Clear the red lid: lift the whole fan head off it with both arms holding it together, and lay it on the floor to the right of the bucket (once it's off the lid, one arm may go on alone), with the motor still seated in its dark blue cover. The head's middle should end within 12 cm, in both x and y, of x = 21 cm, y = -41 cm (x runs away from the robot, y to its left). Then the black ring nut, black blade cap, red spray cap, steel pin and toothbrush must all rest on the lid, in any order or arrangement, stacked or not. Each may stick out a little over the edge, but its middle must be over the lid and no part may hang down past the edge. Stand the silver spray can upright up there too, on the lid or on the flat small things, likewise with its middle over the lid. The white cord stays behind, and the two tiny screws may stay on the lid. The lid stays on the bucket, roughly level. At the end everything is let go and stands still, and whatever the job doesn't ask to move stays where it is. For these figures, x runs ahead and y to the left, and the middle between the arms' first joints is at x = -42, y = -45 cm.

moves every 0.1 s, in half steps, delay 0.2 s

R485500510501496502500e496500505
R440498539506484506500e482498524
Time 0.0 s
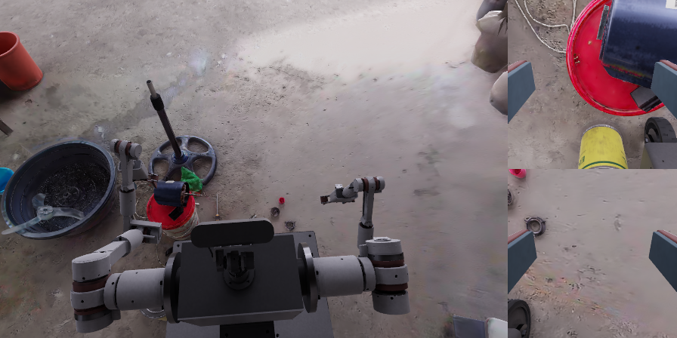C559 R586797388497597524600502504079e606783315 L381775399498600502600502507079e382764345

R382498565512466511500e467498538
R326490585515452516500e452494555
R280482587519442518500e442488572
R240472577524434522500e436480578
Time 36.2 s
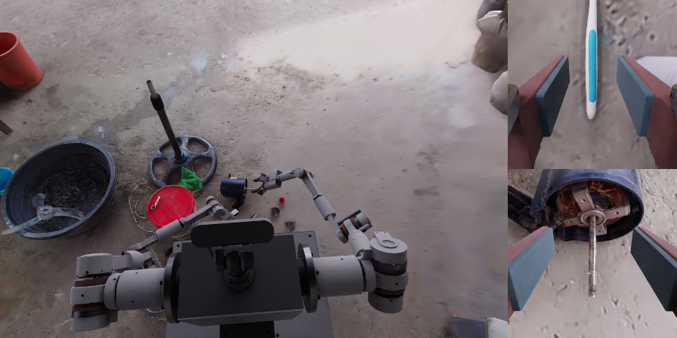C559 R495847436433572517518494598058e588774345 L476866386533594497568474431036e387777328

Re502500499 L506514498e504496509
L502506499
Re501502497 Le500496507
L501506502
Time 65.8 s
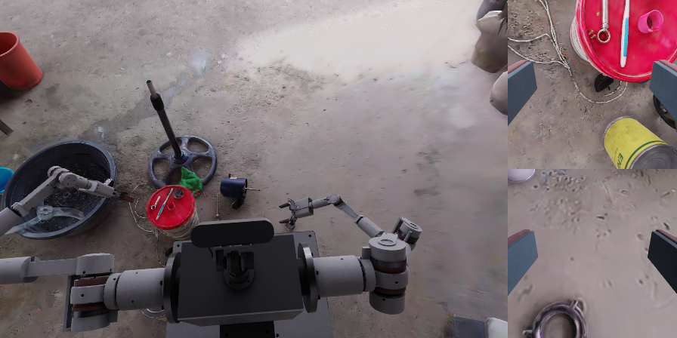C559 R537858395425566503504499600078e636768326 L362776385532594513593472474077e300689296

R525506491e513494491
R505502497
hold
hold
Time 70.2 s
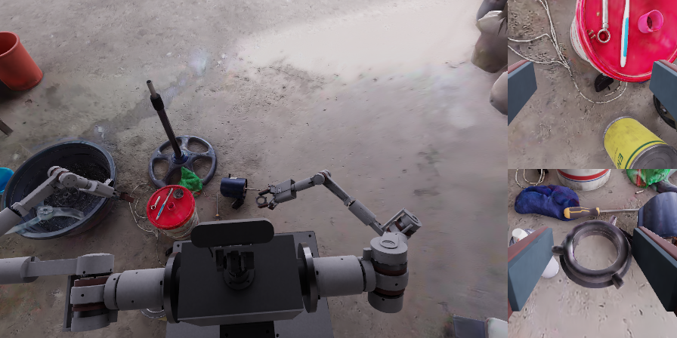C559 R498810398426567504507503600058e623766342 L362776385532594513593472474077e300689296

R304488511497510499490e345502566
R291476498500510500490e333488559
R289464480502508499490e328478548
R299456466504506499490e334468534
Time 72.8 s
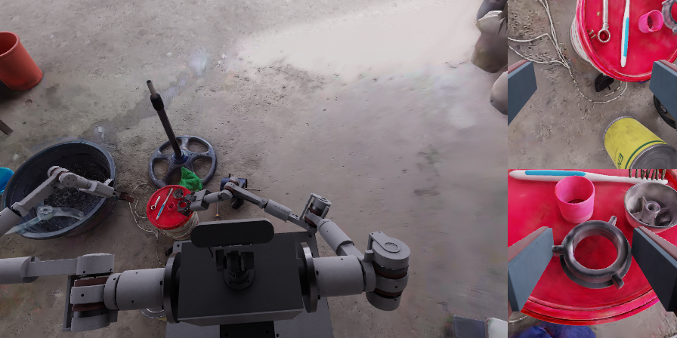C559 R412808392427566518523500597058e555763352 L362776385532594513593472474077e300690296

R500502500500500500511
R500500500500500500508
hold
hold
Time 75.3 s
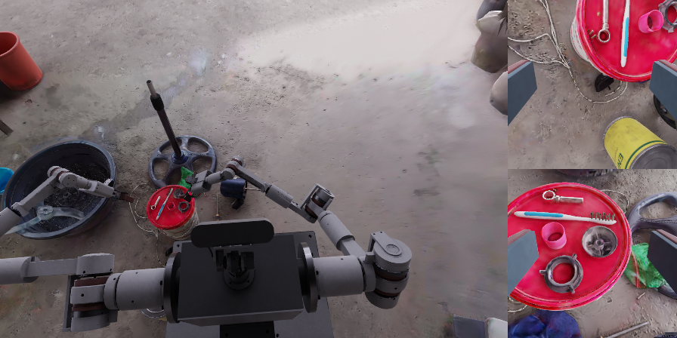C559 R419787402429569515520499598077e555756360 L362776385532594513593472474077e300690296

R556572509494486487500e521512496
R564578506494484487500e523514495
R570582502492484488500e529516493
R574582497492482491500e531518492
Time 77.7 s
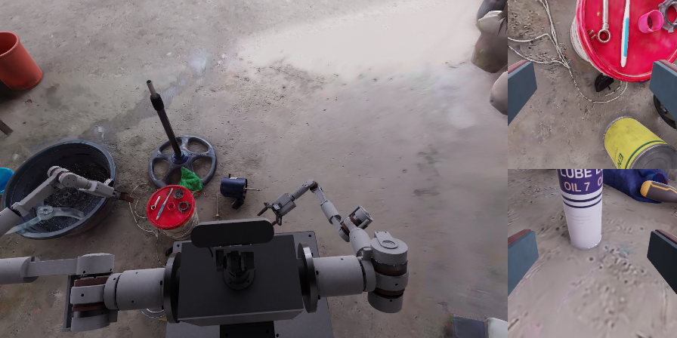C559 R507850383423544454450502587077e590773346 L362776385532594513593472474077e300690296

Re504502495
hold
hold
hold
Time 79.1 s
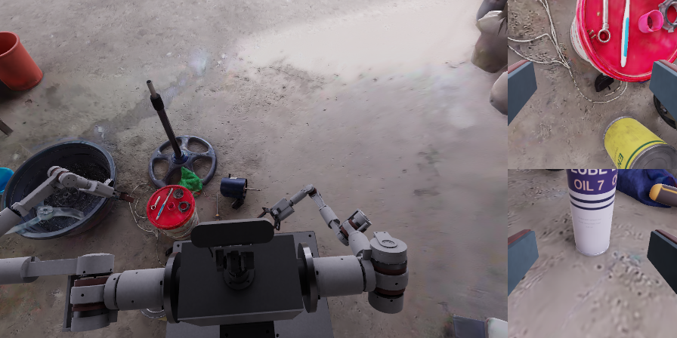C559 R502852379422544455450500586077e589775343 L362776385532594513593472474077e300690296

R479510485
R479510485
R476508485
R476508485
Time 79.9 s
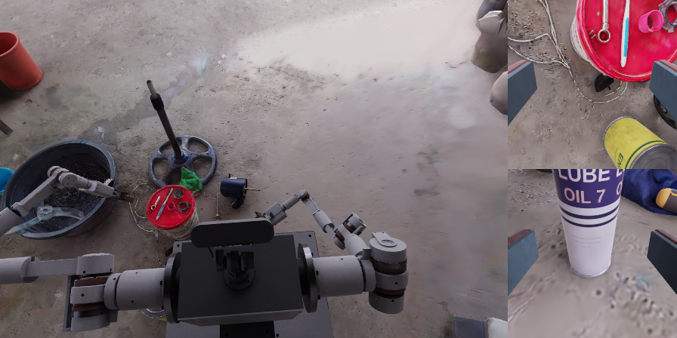C559 R492856373422544455450500587077e584777340 L362776385532594513593472474077e300690296

R478508488
R477508486
R477508486
R487506492
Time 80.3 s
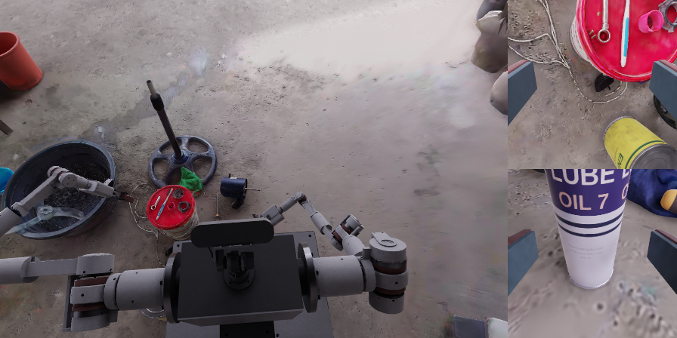C559 R488857371422544455450500587077e582778339 L362776385532594513593472474077e300690296

R491502494
R490502495
R495502496501500502460
R497500499501500502460
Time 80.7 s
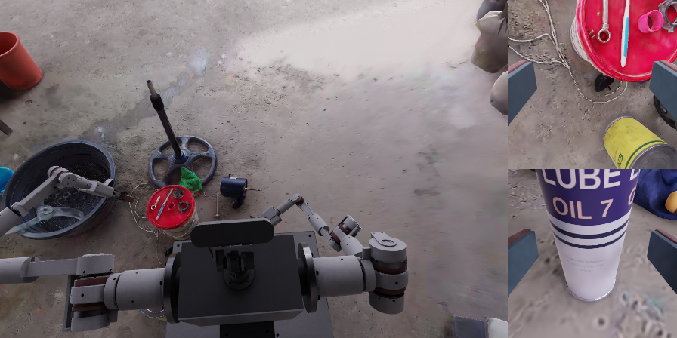C559 R486858369422543455450500587077e580778338 L362776385532594513593472474077e300690296

R500502500500500500467
R500500500500500500485
R500500500500500500484
R500500500500500500484
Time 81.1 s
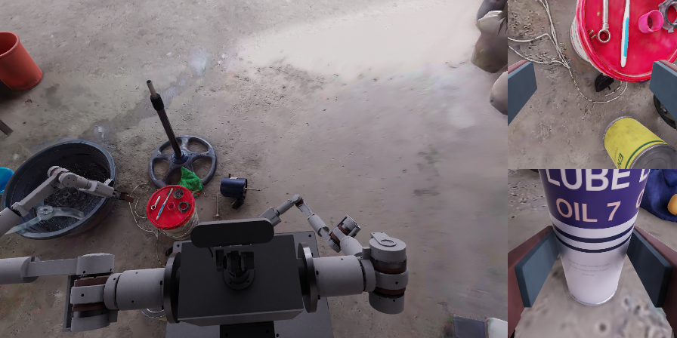C559 R486858369422543455450500586051e580778337 L362776385532594513593472474077e300690296

R497480502
R494460502
R484430505
R476404511
R470394512
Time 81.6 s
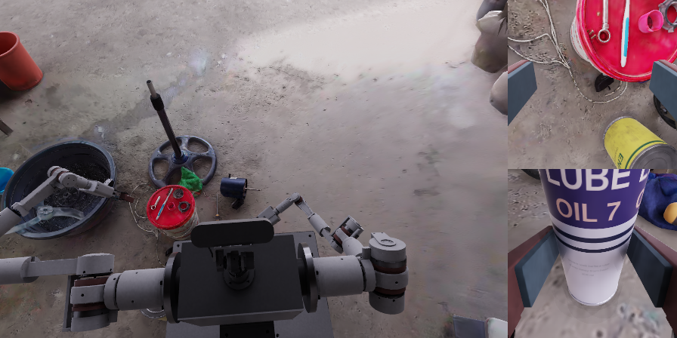C559 R484851369423544454450501586051e584779337 L362776385532594513593472474077e300690296

R468396514
R468396514
R469394515
R467394515
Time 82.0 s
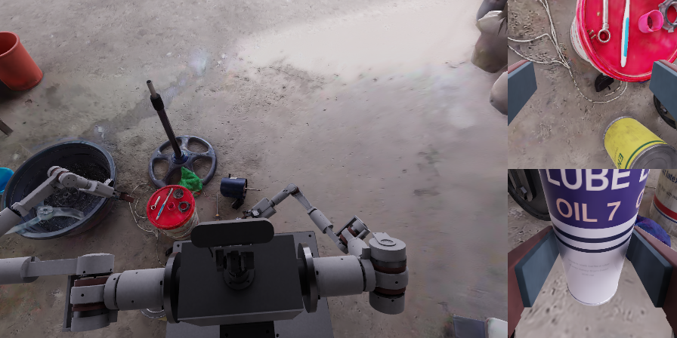C559 R477828371423544454450501586051e588778338 L362776385532594513593472474077e300690296

R467394515
R467394515
R467394515
R473418510
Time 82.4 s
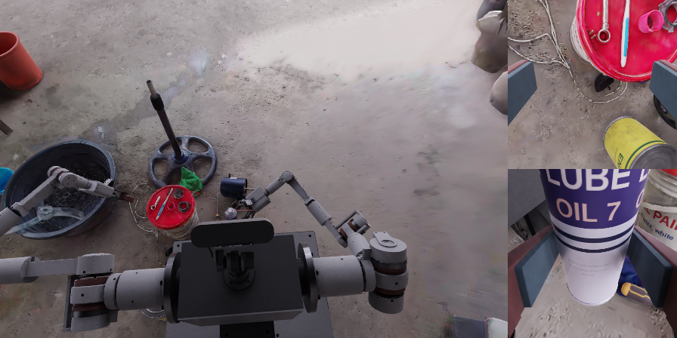C559 R470806374423544455450501586051e587775343 L362776385532594513593472474077e300690296

R481442508
R492472505
R498494501
hold
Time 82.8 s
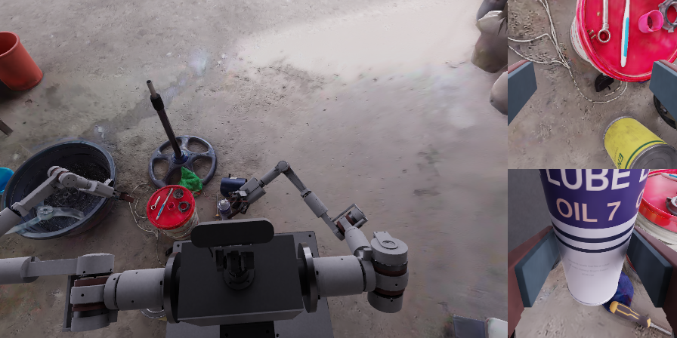C559 R466792376423544454449500586051e584772348 L362776385532594513593472474077e300690296

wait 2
R488498500499502498490e497498502
R454498503499508498490e484494508
R415496505501512497490e468488516
R383494504499516496490e452480525
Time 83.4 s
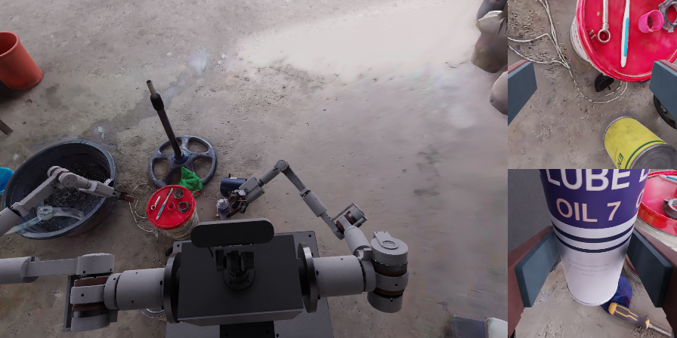C559 R461792377421544457453501588051e582771349 L362776385532594513593472474077e300690296

R362490504499520496490e439474528
R354486500501520497490e433468529
R355486497502520499490e433464529
R366486492503520501490e435464525
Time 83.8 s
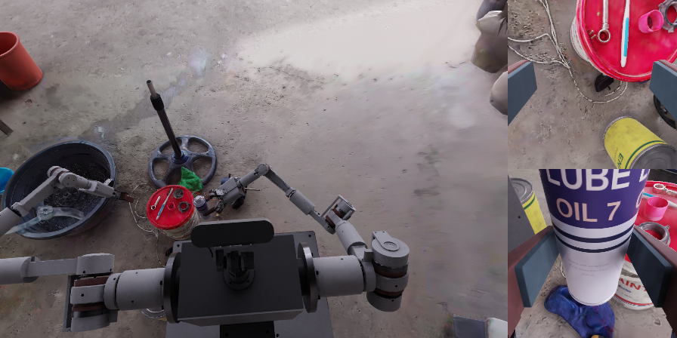C559 R433790379417546470467503594051e571766354 L362776385532594513593472474077e300690296

R381484489502520503490e441466519
R404484489502516503490e450468516
R431488490504510502490e460474512
R460492493503506501490e476484506
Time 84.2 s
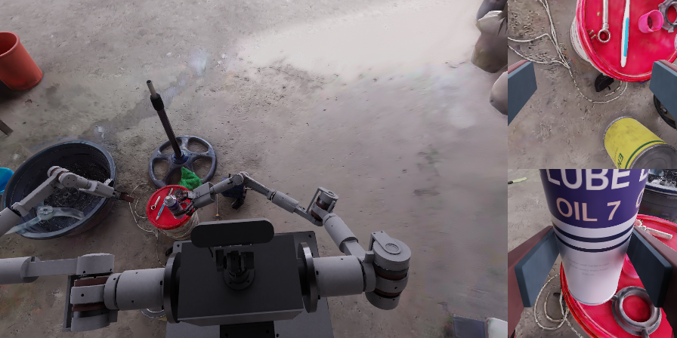C559 R407787378412545484483502598051e560760359 L362776385532594513593472474077e300690296

R485496495e489494502
R496498498
hold
hold
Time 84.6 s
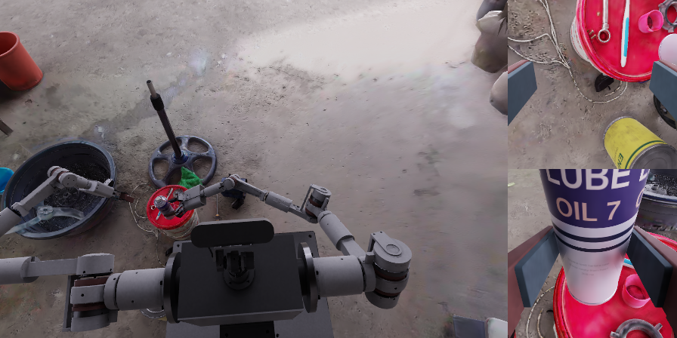C559 R402786378412545487485500599051e555757360 L362776385532594513593472474077e300690296

hold
R500512500
R500524500
R500526500e486528464
R501528497e483534456
R499526498
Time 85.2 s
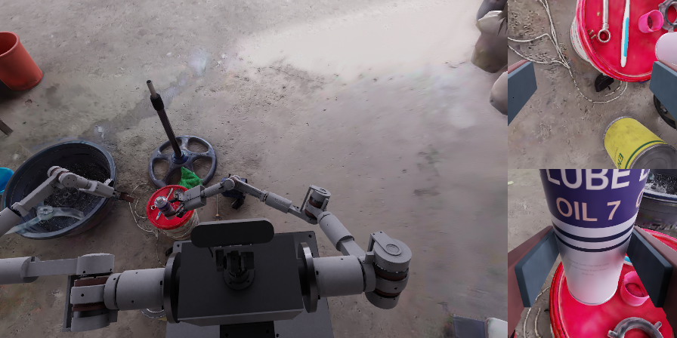C559 R402790379412546487485499599051e555759357 L362776385532594513593472474077e300690296

R499516498e496508491 Le500502500
Re503496505 Le500502500
R500512500
R502524499
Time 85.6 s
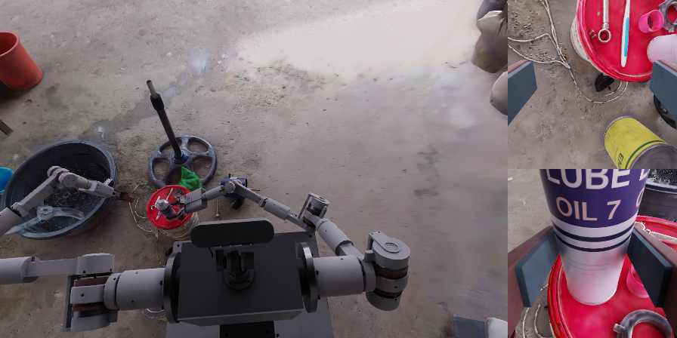C559 R401794377412545487485500599051e553763352 L362776385531594513593473474077e300690296

R500520500
R500508500e498502497 Le500500500
R500506500
R500506500500500500514
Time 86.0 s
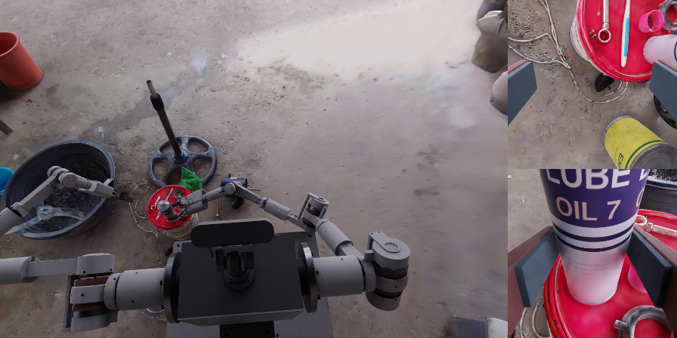C559 R402797378412545487485500599051e553763352 L362776385531594513593473474077e300690296

R500502500500500500511
R499500498500500500508
hold
hold
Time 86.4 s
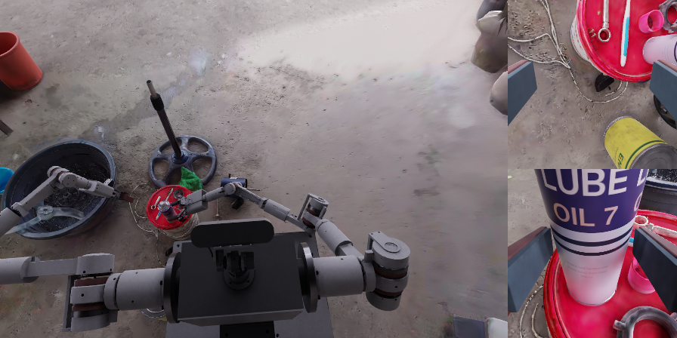C559 R401797378411545487485500599060e554763352 L362776385531594513593473474077e300690296

hold
R516488502
R531476504
R554460510
R572448515
R580440517e560520497
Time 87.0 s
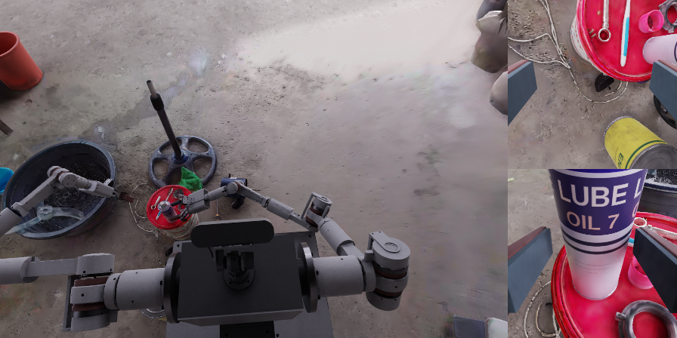C559 R407792377411544486485501599060e559764353 L362776385531594513593473474077e300690296

R585436516e554522488
R565444515499502503518
R546462513501500502518
R523482506500500500512
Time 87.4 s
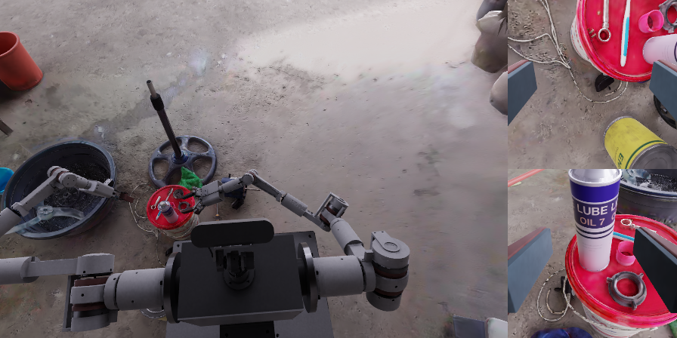C559 R424779380411544487485500599066e571766355 L362776385531594513593473474077e300690296

R505496504
hold
hold
hold
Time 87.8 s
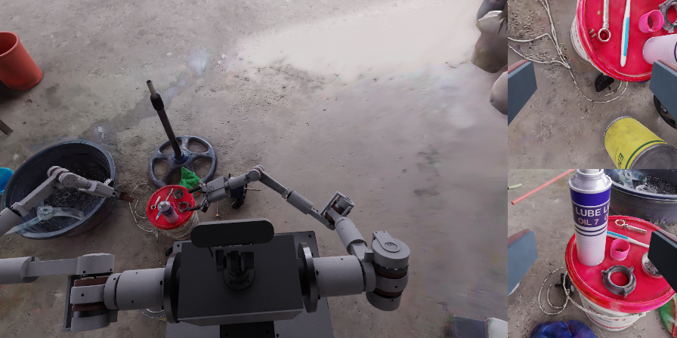C559 R427776382411544487486500599078e574765356 L362776385531594513593473474077e300690296

hold
hold
hold
hold
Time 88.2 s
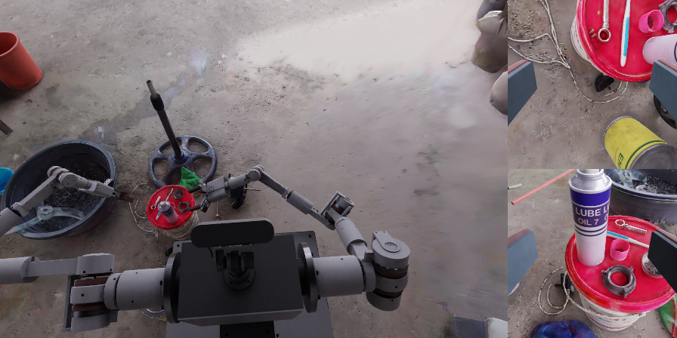C559 R427776382411544487486500599078e574765356 L362776385531594513593473474077e300690296

hold
hold
hold
hold
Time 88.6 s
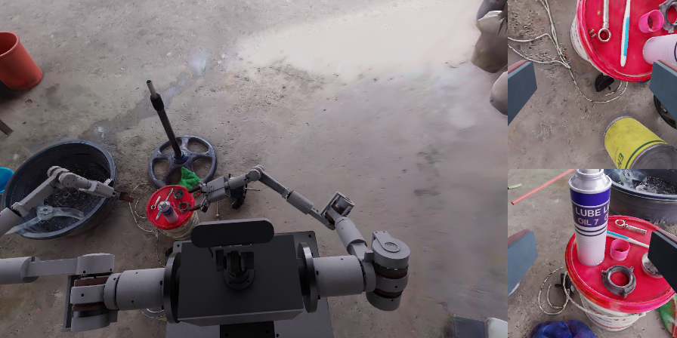C559 R427776382411544487486500599078e574765356 L362776385531594513593473474077e300690296

hold
hold
hold
hold
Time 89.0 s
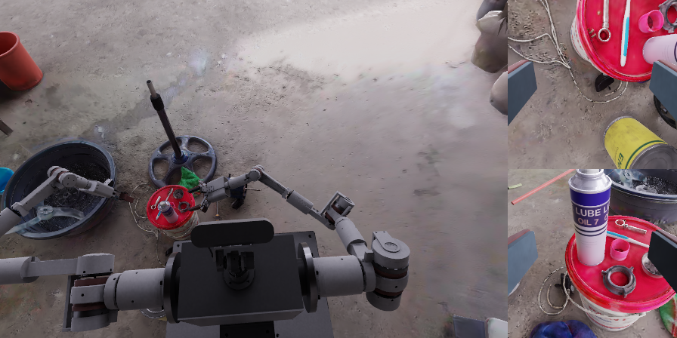C559 R427776382411544487486500599078e574765356 L362776385531594513593473474077e300690296

done
